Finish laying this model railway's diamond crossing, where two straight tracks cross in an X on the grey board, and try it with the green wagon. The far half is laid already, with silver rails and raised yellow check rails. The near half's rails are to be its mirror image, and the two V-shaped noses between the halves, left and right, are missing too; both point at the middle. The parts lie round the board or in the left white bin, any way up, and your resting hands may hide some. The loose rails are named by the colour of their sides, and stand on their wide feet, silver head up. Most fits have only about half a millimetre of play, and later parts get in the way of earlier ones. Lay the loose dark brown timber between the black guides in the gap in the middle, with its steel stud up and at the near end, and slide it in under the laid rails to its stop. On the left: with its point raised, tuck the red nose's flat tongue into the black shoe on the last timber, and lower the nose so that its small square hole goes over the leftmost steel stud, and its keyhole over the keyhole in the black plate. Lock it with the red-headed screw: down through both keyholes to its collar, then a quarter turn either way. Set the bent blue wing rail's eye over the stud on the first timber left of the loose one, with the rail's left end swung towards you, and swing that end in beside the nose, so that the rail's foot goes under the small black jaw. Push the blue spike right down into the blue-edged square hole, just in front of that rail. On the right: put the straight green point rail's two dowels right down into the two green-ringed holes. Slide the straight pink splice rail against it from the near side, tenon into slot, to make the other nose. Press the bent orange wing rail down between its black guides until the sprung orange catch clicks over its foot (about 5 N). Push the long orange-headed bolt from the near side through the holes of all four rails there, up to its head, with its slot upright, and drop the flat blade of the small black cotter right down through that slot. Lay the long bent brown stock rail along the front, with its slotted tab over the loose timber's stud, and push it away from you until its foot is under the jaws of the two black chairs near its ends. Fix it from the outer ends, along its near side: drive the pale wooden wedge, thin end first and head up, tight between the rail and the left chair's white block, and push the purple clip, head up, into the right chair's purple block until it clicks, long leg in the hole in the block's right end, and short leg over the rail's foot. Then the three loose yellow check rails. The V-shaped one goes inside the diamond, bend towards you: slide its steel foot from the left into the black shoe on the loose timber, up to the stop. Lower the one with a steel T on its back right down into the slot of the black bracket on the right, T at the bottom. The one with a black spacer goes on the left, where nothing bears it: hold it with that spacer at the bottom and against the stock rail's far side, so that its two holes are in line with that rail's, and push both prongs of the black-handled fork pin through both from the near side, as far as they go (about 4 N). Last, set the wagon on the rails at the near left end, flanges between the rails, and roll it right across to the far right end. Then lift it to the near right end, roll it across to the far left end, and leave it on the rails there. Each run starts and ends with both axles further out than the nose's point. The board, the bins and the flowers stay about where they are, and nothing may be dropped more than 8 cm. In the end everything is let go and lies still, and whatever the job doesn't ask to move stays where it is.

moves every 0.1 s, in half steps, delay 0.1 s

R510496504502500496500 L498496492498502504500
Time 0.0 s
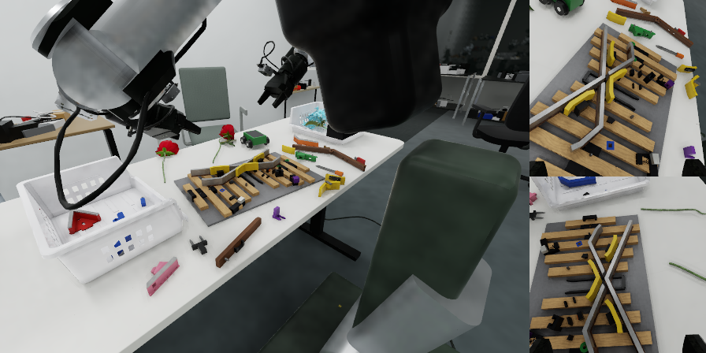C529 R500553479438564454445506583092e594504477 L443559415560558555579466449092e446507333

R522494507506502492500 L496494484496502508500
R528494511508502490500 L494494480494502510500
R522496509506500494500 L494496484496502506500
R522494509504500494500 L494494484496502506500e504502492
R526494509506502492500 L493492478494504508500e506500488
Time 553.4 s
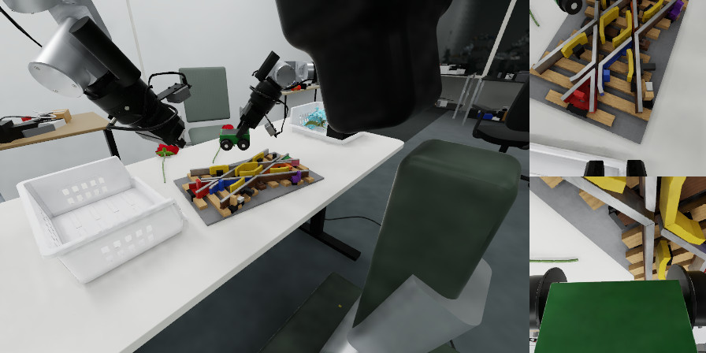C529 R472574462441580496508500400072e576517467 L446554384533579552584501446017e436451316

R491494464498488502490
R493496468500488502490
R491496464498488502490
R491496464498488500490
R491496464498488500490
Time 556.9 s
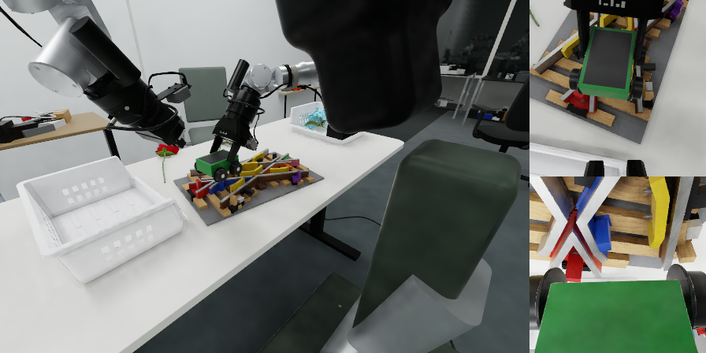C529 R463578415460580454576501435072e551515463 L446554384533579552584501446017e436451316

R497512476500486500490
R495510478500488500490
R495510478498490500490
R498510480498490500490
R500506482498492500490
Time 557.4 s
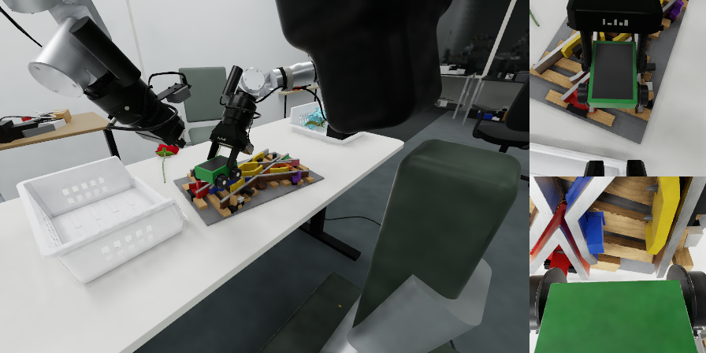C529 R462581411465580451583501444072e547515460 L446554384533579552584501446017e436451316

R500506488
R500510492e490494500
R500510492e490494502
R500508498
R502508498
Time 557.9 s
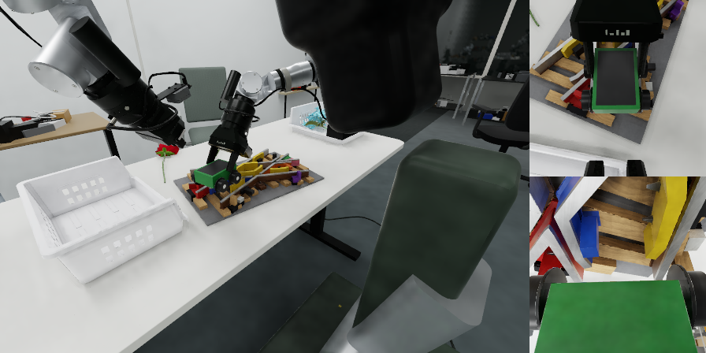C529 R462583410466580450584501446072e544514459 L446554384533579552584501446017e436451316

R502508494
R502508492
R502508492
R502508492
R502508490
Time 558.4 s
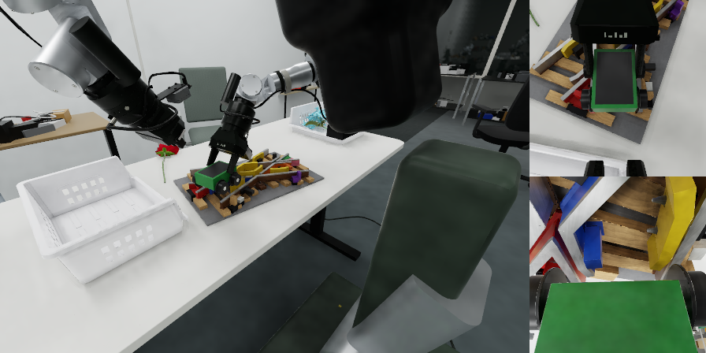C529 R462585410466580450584502446072e544514459 L446554384533579552584501446017e436451316

R502508490
R502508492e492494500
R502508492e492494502
R500506498
R500504498
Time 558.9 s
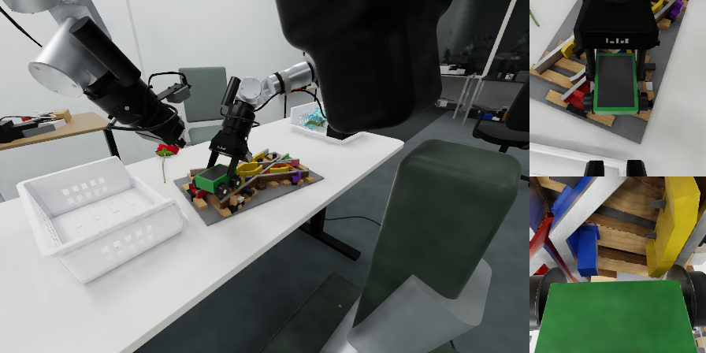C529 R462587410466580450584501446072e543514458 L446554384533579552584501446017e436451316

R502500494
R502498492
R502498492
R502500494
R500500494
R500500494
hold
